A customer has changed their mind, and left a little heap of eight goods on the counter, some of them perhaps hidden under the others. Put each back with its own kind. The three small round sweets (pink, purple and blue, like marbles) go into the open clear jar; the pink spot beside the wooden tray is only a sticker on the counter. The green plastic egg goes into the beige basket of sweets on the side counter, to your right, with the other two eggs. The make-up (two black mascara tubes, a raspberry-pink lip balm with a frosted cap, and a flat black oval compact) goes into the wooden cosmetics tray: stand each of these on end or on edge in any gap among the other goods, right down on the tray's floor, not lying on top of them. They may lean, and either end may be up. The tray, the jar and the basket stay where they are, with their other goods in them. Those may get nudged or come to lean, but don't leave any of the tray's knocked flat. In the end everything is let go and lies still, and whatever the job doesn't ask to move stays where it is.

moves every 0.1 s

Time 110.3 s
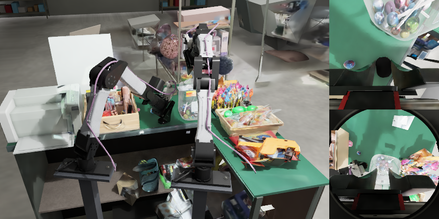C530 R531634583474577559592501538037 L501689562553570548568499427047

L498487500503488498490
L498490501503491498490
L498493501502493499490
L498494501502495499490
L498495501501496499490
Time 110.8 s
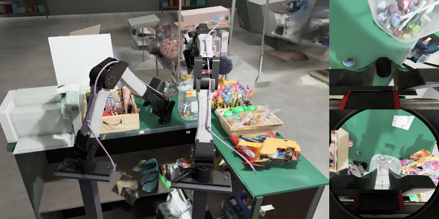C530 R531634583474577559592501538037 L501689562550569552572500431047

L498497500501496499490
L497497500501496500490
L497497500501497500490
L497497500501497500490
L497497500501497500490
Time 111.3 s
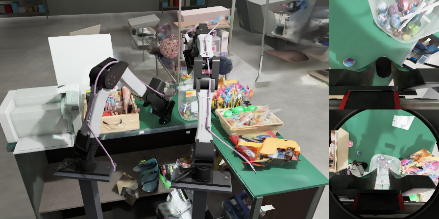C530 R531634583474577559592501538037 L501689562551568553572500431047

L497497500500497501490
L497497500500497501490
L497496500500497501490
L497496500500497501490
L497496500500497500526
L498496500501497500526
L497497500500498500523
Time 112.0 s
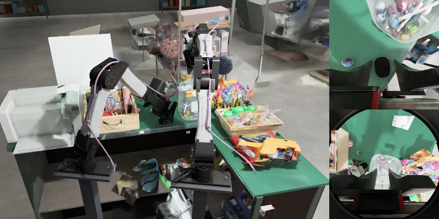C530 R531634583474577559592501538037 L502689561551568553572499431071

L495497502
L494497502
L495497502
L496497501
L495491498506498495500
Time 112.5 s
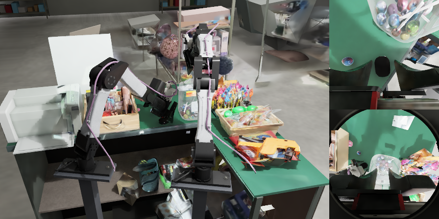C530 R531634583474577559592501538037 L501689561550567554573500432072

L494484496513498490500
L494482494516498486500
L496480494518498485500
L498483496519498484500
L498487497519499484500
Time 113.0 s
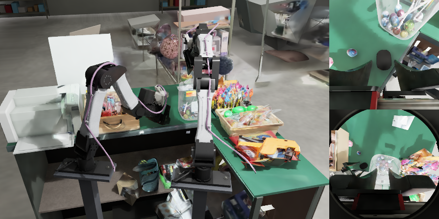C530 R531634583475577559592501538037 L497686558558543569576500435072

L502490498513500489500
L502501496510500492500
L503502497511500492500
L503502496512500491500
L503503497507501495500
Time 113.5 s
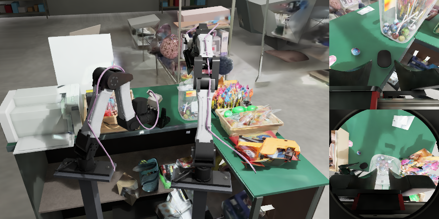C530 R531634583475577559592501538037 L495687556561523576578499437072

L505504499504501498500
L507500502504502498500
L507502502503502499500
L507502502502502499500
L507502501
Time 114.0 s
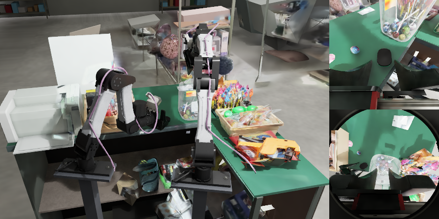C530 R531634583475577559592501538037 L495688556561521576578499437072

L507502501
L507502501
L507502501
L507502501
L507501501
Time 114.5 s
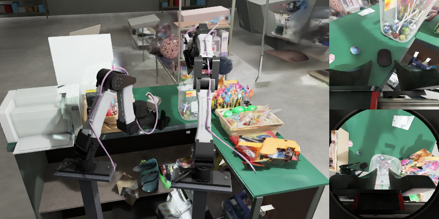C530 R531634583475577559592501538037 L495688556562519576578499437072

L505502500
L504501500
L503501500
L503501499
L502501499
L502501499
L504500500
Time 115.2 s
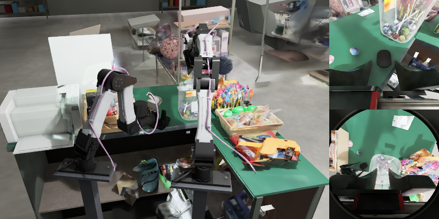C530 R531634583475577559592501538037 L496688556562519576578500437072

L505498502
L504499501500501501488
L503500500500501500487
L502500499500501500460
L501500499500501500460
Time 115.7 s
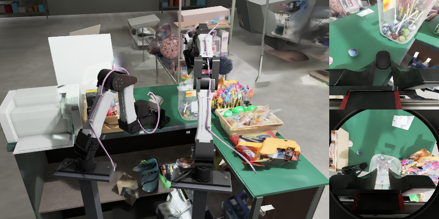C530 R531634583475577559592501538037 L497688557562519576578500437046

L501500499500500500460
L501500499500500500460
L500500499500500500460
hold
hold
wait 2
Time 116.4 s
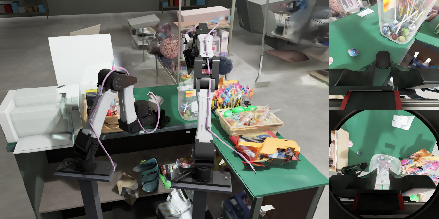C530 R531634583475577559592501538037 L497688557562519576578500437046

R500500500500500500514 L500488499
R500500500500500500514 L500477499
R500499500500500500509 L501461500
L500448502503500498490
L501440504505500495490
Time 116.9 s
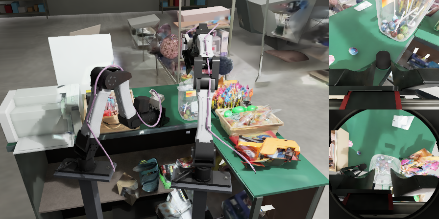C530 R531634583475577559592501538050 L496685555561529574577501436046

L501429509507496489490
L500426512506493484490
L500435513505492484490
L497434517504489480490
L493432519503485477490
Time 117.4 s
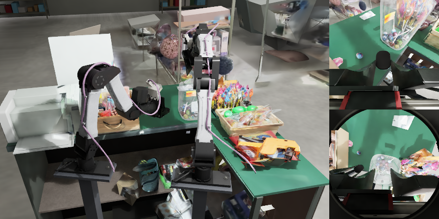C530 R531634583475577558592501538050 L496672555559525576580491441046

L487429521501482474490
L483427523500480473490
L480429524498480473490
L476431524497479473490
L470435524496477474490
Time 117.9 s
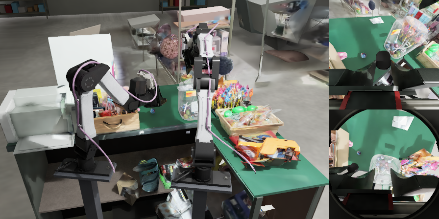C530 R531634583475577559592501538050 L491660558548524584586468460046

L467437523495477476490
L464441521494477478490
L462442520494476480490
R485501499 L464445517496478482490
R470501498500501499500 L466448515498480483490
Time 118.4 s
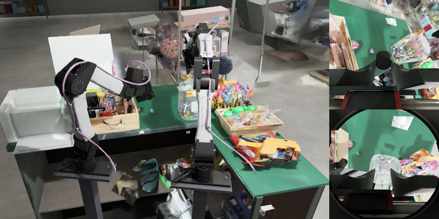C530 R531634583476577559593500538050 L480654561530539587587452492046

R460500497 L469452513500482485490
R450503494500501500500 L470455512500483486490
R450505494 L471457511499483487490
R455507492500504500500 L471457511500483488490
R458513492498504500500 L473457512501483488490
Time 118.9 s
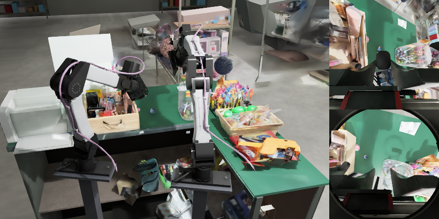C530 R513635583476576561592498539050 L470653560517552584584448515046

R459519493497505500500 L474459513501483487490
R461522494496505500500 L475461513501483487490
R463528494496506500500 L476463514501483487490
R464534495495506500500 L477465515501483488490
R467540494493506500500 L479467516501483488490
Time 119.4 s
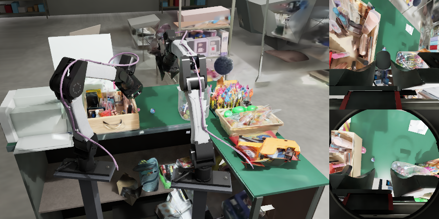C530 R498641582478577560594499535050 L462652561508562578575445536046

R468543495494506500500 L479472516500483489490
R469551497493507499500 L479478517499483489490
R470558495491507498500 L480481517498483489490
R472562495490507498500 L480481517498483490490
R475565494491507498500 L480481517499484490490
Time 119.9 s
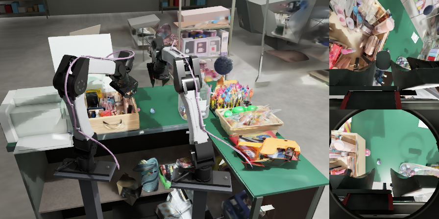C530 R487653582481578560596501529050 L455654562498572570563447557046

R477564494491507498500 L480481517499484490490
R481566493491507497500 L477483515498483490490
R484567493492506497500 L475484514497482491490
R489559492493505497500 L479482514499485492490
R494545491493503497500 L478483513498484492490
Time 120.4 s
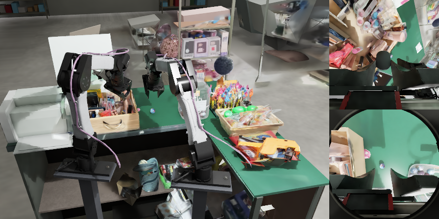C530 R481669582486581557597501523050 L447656563490582557547454575046

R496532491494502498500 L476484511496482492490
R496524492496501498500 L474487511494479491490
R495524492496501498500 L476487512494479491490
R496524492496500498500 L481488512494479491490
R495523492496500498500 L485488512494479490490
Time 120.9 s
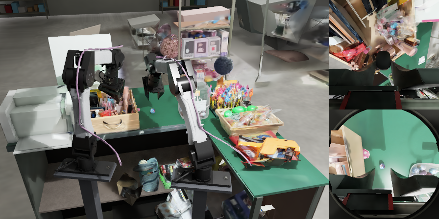C530 R481671582487581556598501522050 L439659561484593534526470592046

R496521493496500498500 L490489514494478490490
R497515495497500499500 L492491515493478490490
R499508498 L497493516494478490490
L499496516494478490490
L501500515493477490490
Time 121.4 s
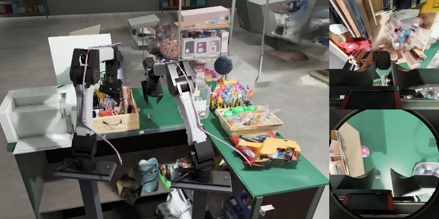C530 R480676580488583554598500522050 L439663562487599510500490599046

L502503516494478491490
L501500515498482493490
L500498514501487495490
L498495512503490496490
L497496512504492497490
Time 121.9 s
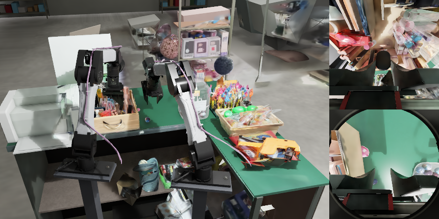C530 R480676580488583554598500522050 L441668563491600498484501599046

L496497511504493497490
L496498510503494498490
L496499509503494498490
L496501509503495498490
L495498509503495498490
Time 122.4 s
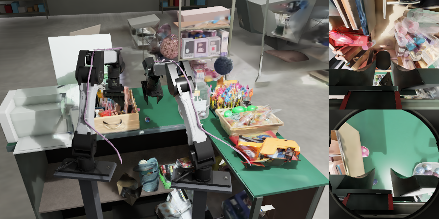C530 R480676580488583554598500522050 L442670564493600496480502598046

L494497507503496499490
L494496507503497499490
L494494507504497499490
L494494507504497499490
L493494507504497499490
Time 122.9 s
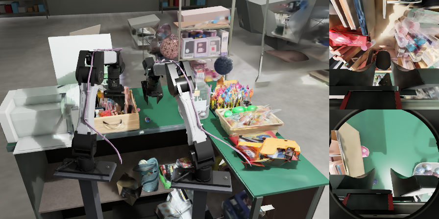C530 R480676580488583554598500522050 L442671564493600496479502598046

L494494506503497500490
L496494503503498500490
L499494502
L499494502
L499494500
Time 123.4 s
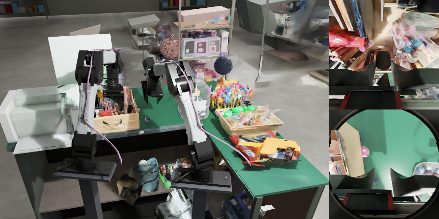C530 R480676580488583554598500522050 L441671565493600497477501597046

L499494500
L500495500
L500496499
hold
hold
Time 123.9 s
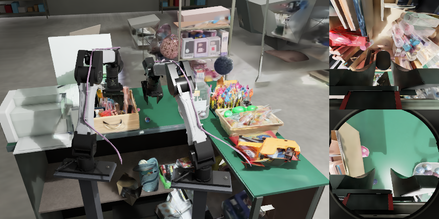C530 R480676580488583554598500522050 L441670565494600499477500597046

hold
hold
R496498486500497504500 L503506501
R492497471500494508500 L506511503
R494496467498494507500 L506510502
R489481466500492510500 L505516499
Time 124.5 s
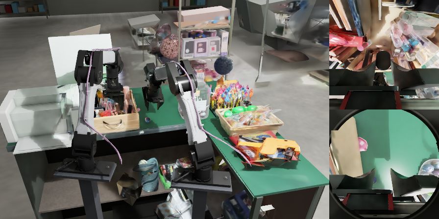C530 R481682574484585551597504524050 L441671567494600501476498597046

R484472467503491513500 L504524498
R483474461502490513500 L503526497497501500490
R482477461501489513500 L503524496496501500490
R484482466500491511500 L503521497496501500490
R486484470500492510500 L503519497496501501490
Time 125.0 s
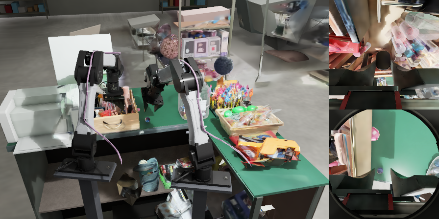C530 R477678563469581550593516533050 L441676567494600502475497597046

R489489479500494507500 L503517497496501501490
R491493486501496505500 L503516497496501501490
R493501490501497504500 L503515497496501501490
R494507490501498503500 L503515497496501501490
R495505490500498502500 L503514497496501501490
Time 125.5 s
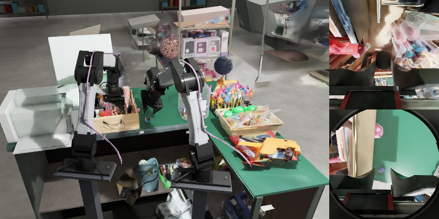C530 R476681561465579550592519535050 L441676567494600502475497597046

R496508490 L503514497496502500490
R495510491 L503512497496501500490
R496514490498498501500 L503508497
R497516489497498501500 L503504498
R497515489497498501500 L502501499
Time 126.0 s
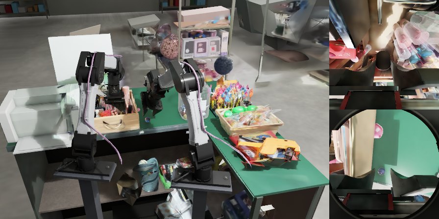C530 R475683561464577552591519536050 L441680566494600499476500597046

R497515488497498501500
R497514489497498501500
R497515489497498500500
R497516489496498500500
R497513489496498500500
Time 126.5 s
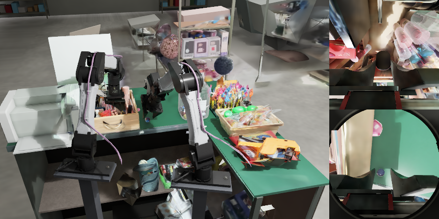C530 R475687561463578551591519536050 L441680566494600499476500597046

R497509490497498500500
R497506490
R497505490
R497505490
R497505490
R497503492
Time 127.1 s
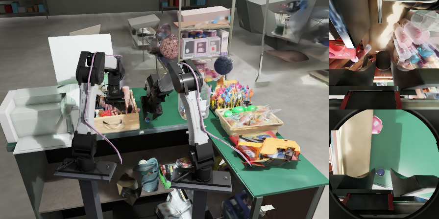C530 R475688560463578550591519536050 L441680566494600499476500597046

R497502493
R498502494
R498502494
R498499493 L500501500
R497496493 L500502500
R497497493 L500502500500500500514
R498498494 L500502500500500500512
R499499495499500501489 L500502500500500500510
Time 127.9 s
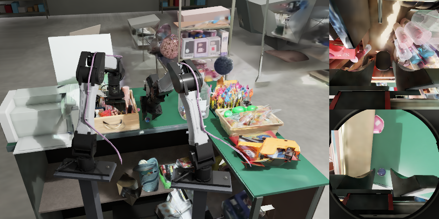C530 R474688559463578550591520537049 L442680566494600498476500597057

R500500496499500501489
R500501496499500501460
R500501496499500501460
R500499498499500501475 L498489499
R500500498499501500475 L497479500
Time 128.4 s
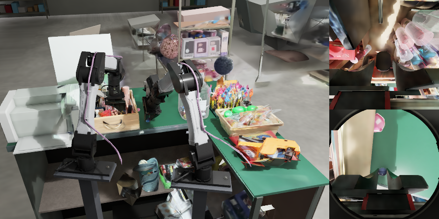C530 R474689559462578549590520537025 L441681565494600497476502597057

R500500498499501500475 L497466501
R501499498 L497454508504500500500
R501488499 L497444509508506502460
R502477499 L498438507511512505460
R500456502 L495439504513518508460
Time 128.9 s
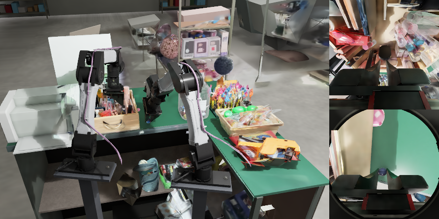C530 R476689555464582544591521536025 L441668564492600495481503598012

R498437510504500501490 L493439502515523511482
R499424521510500503490 L491448500513523512494
R497432526514501505490 L490462500509517510500
R504436525513501504490 L490468500507516511500
R511444520510501501490 L490470500507515510500
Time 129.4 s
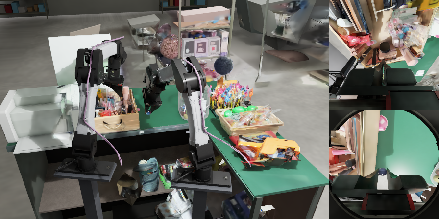C530 R476675554464583543591521536025 L441657563483598505503496600000

R517439521511501500490 L491469500507517511500
R523432525514501500490 L490469500507517511500
R527428526515501500490 L490467500507518512500
R530429524515501500490 L490468500507518512500
R532433522513500500490 L490468500508519512500
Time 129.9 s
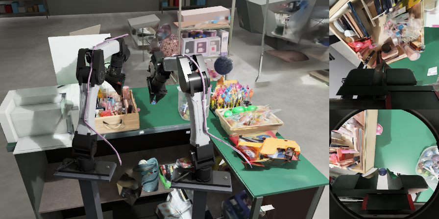C530 R483660557467583545592518535025 L440654562474596509524497597000

R533435520512500500490 L489468500508519512500
R534436521512500501490 L489469500507518512500
R534436520513500501490 L490471500507518512500
R535436519513499501490 L490473501507518512500
R537439518513499500490 L490473502507518512500
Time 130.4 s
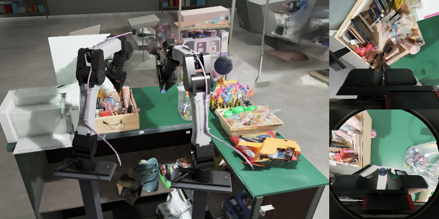C530 R495646560468582547592517534025 L439650561467593518545499589000

R539441518514499499490 L488474499505518513500
R541446518513499499490 L487477498504518513500
R543453519512499499490 L488481499504513510500
R546460521512499499490 L489482498504508508500
R546470522510498498490 L491483498504505506500
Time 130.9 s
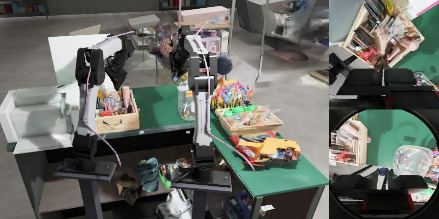C530 R510631565468577555593514535025 L437648562463590524558503581000

R545486524506498497490 L492483499504503504500
R544497527504498496490 L493484499504502503500
R543502527503498495490 L493484499505502503500
R537510527502497493490 L494485499505501503500
R532516527501497492490 L496490499503500502500
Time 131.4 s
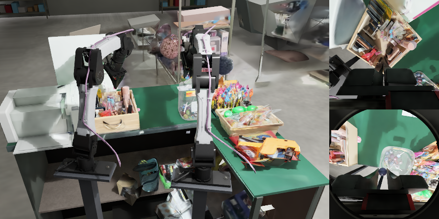C530 R524635572470580552593511535025 L436644561461588528560501580000

R527522526499497491490 L498497500
R524527524498498490490
R523526521499499490490 L501502501
R521521518500500490490 L501502500
R519515516501500491490 L501502500
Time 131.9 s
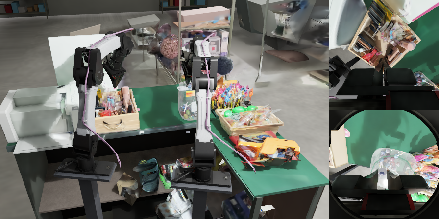C530 R528650577474587543592509538025 L435643561460587529560501580000

R517506515503500492490 L501502501
R516504514504500493490 L501502501
R515502513505500494490 L501502501
R513504512504500495490 L501502501
R512508508502501496490 L501502501
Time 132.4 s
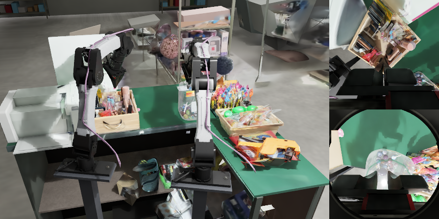C530 R529653580477587544592505538025 L435643561460587529560501580000

R511510506501501496490 L501502501
R511511505501501496490 L501501501
R511509506501500496490
R510506506502500496490
R510503506502500496490
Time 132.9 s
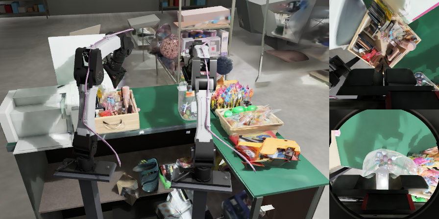C530 R530657580478588543592505538025 L435644561460587528560502580000

R510502505502500496490
R510500505502500496490
R510499506502500496490
R510498506503500496490
R509498506503500496490
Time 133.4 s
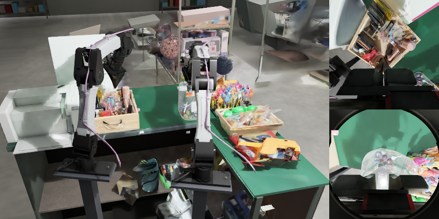C530 R530658580479588543592503538025 L435643562460587528560501580000

R508499505502501497490
R507499503
R505499503
R503499503
R501498503
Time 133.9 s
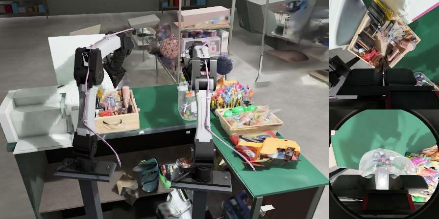C530 R531658581481588543592501538025 L435643562460587528560501580000

R501497503
R501496502
R500497501
hold
hold
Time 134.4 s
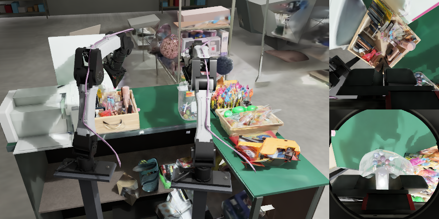C530 R531657581481588544592500538025 L435643562460587528560501580000

hold
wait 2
R500500499500500500514 L500500500500500500540
R500500499500500500511 L500501500500500500540
R500501499500500500509 L500500500500500500540
L500501500500500500521
